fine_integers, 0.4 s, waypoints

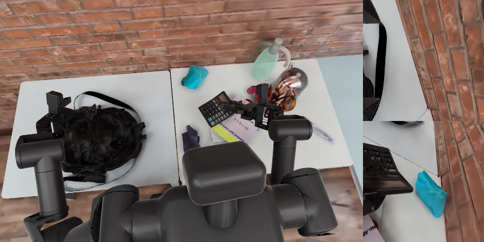R 449 -170 130, 58 58 -58, 37 -81 -45, 26. L 481 447 211, 76 -29 -58, -37 -93 -2, 108. Camera 22 79 1102, 35 -3 -94, -9 -100 0
44930,-17026,13007,-23546,-2410,-9516,2552,48126,44686,21117,26116,-5115,13491,10800

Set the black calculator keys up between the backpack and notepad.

48924,-1850,11827,-24173,152,-10466,0,48126,44686,21117,26116,-5115,13491,10800
